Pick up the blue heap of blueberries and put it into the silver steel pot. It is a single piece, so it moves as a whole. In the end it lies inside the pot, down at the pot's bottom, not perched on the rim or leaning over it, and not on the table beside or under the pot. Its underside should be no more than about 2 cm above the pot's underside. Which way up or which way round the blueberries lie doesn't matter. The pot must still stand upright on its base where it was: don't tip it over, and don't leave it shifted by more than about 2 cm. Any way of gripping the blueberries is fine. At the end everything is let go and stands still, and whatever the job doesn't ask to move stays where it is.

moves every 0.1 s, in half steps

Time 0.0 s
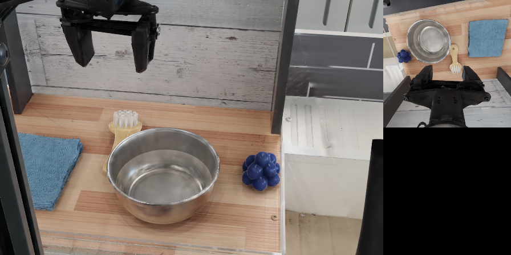C540 R480582373505600497404506526056

R515506500500508500500
R530508495501518503500
R548512493501526503500
R564518491499532502500
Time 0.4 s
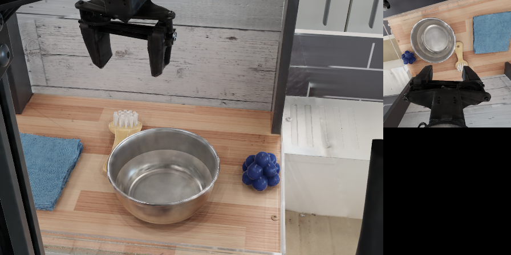C540 R486583373505600498407505536056

R566522490501538503500
R566524490501540503500
R565524487499540504500
R565524489500542504500
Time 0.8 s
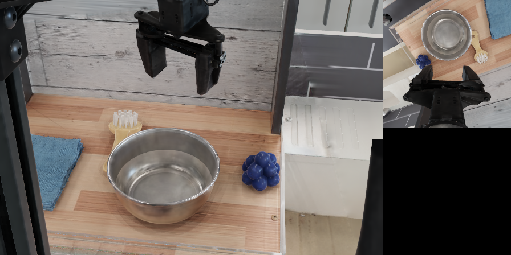C540 R498587372504600499419504558056

R563526488500542504500
R561528487500540504500
R563530488500538504500
R557532486500534506500
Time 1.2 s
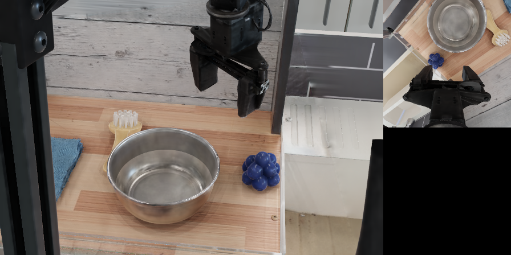C540 R510593371502600500435502576056

R539520489500522504500
R531518493499516502500
R528520494501516503500
R526524493501516503500
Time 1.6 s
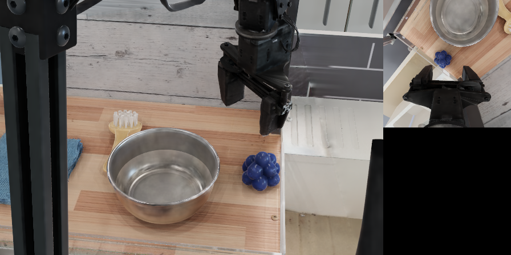C540 R515597370501600500443501582056

R524518494501514503500
R513508494499508502500
R509510495499506502500
R508512497
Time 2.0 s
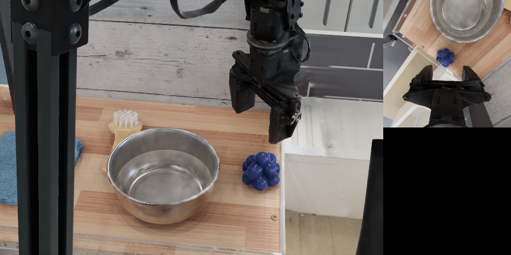C540 R518599370501600500446501584056

R509516495
R509514495
R509514495
R509512495
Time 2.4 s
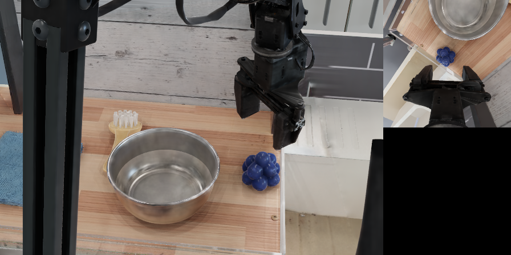C540 R519602370502600501447500585056

R505508493
R502504494
R502502494
R500502494
R500502494
R501502496
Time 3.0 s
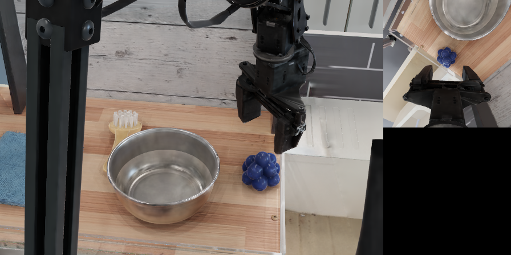C540 R519603370501600500448501585056

hold
hold
hold
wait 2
R498504499500514500500
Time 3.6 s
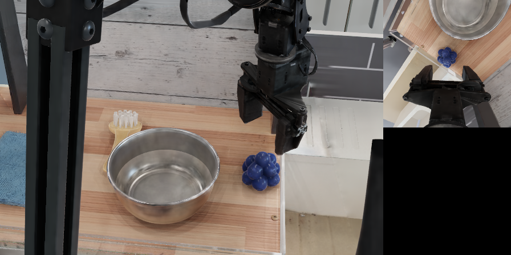C540 R519603370501600500450500586056

R496510499499528502500
R495516502500534500500
R495522502500538500500
R493526502500538500500
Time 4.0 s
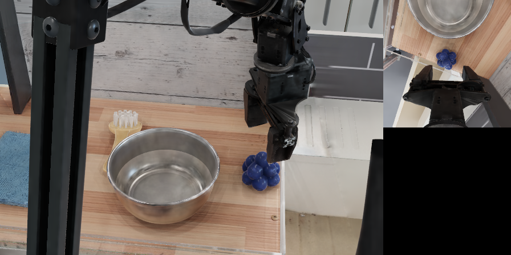C540 R519606370500600501475499597056

R493528502498536499500
R496530500497536501500
R494532500497536501500
R493532502498528499500
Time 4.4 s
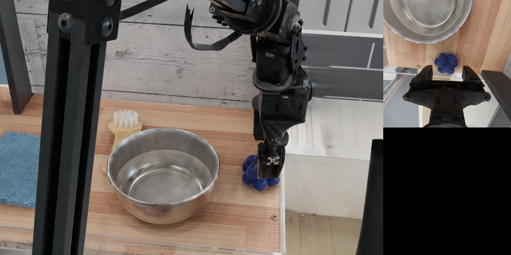C540 R519611370500600501504499600056

R495526502500518500500
R494520500498512499500
R494516500
R495516502
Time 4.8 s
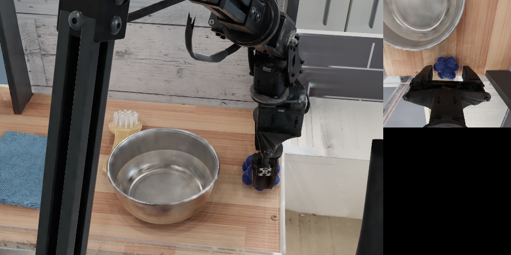C540 R519615370500600501513499599056

R494514504
R495514502
R497512501
R496508500
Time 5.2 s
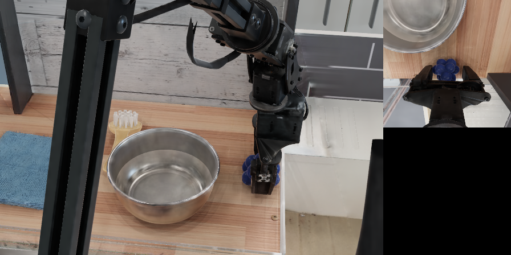C540 R519617370500600501513499599056

R495506502
R495504502500498500495
R496504500500498500495
R497502501500498500493
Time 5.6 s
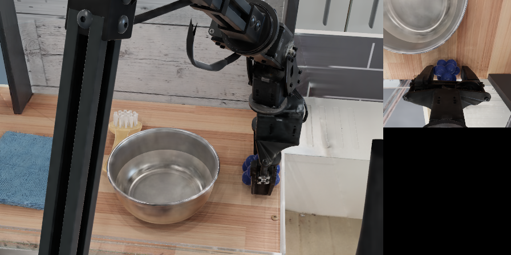C540 R519618370500600501513499599052

R497502503500498500493
R495502502500498500493
R497502503500498500493
R497502503500498500493
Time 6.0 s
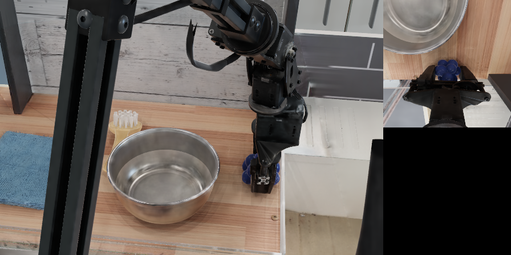C540 R519618370500600501513499599046

R497500501500498500493
R500500500500500500506
R499500502
hold
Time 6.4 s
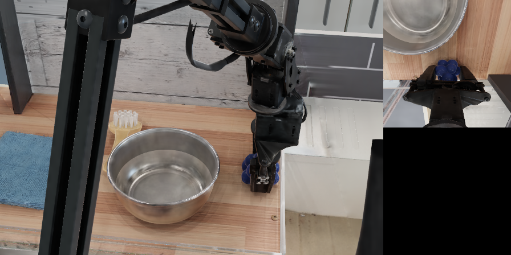C540 R519618370500600501512499599045

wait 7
R501486498
R500470500
R496444500
R494424500
R477410498
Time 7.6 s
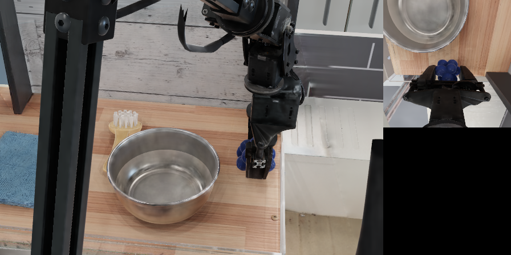C540 R516609369498600499512502599045

R458408492
R441434487
R431462484
R434476482
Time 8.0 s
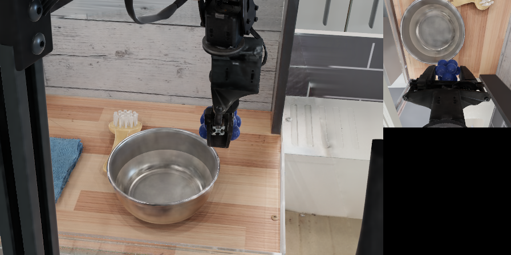C540 R505598367499600501513499599045

R444488484
R456498485
R464502488
R471500491
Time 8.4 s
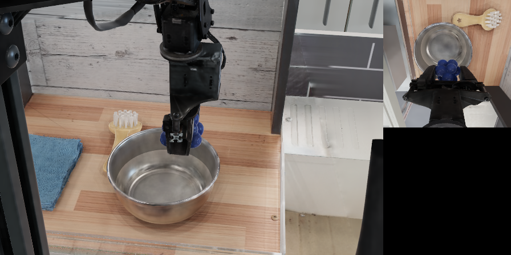C540 R496599364498600500513501599045

R479498494
R487502495
R493506497
R493506495
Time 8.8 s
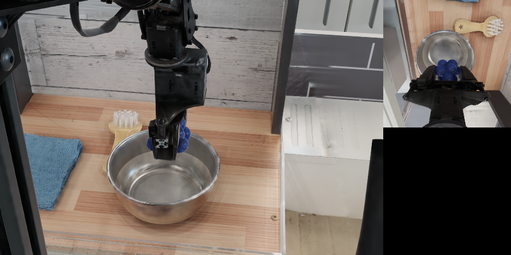C540 R493600364498600500512500599045

R491508494
R491510494
R493508495
hold
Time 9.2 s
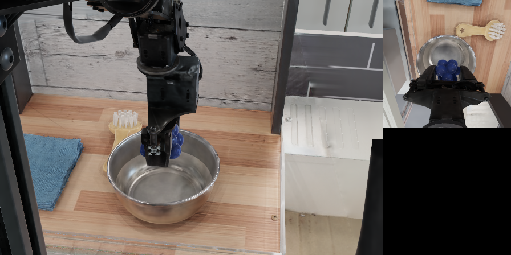C540 R491601363499600501512499599045

hold
hold
hold
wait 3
R503516499
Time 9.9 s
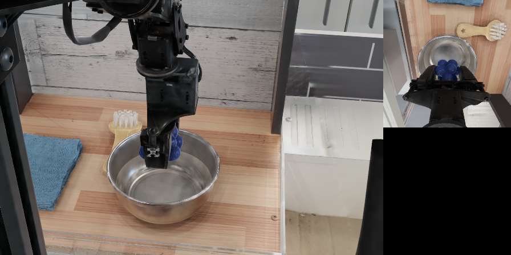C540 R491602363499600501513499599045

R501536498
R500544496
R500544496
R501538496
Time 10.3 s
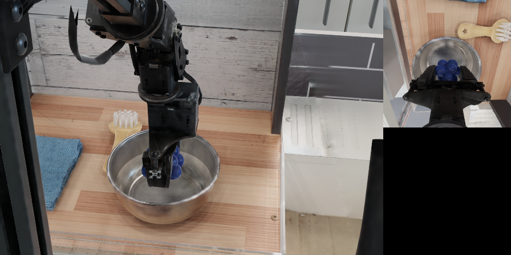C540 R491609363499600502513498599045

R500522500
R499518497
R500518500
R500518500
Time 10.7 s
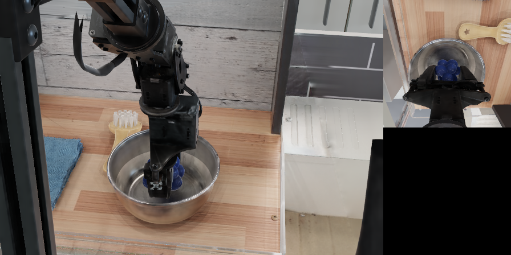C540 R492613363499600502513498599045

R499518497
R499514497
R498514499
R500514500
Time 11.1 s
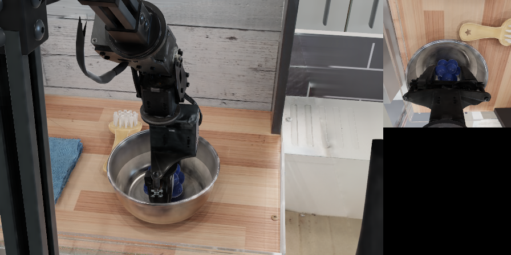C540 R492616363499600502513498599045

R499514497
R498508499497500501514
R500504500497500501512
R500502500500500500507
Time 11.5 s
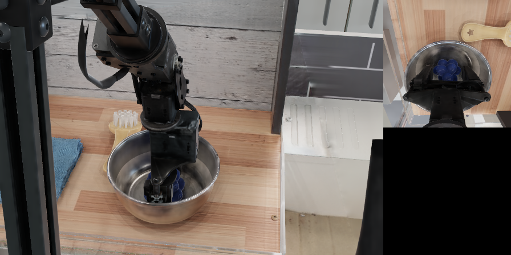C540 R492617363499600501513499599055

hold
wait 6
R499480502
R499460502
R500434500
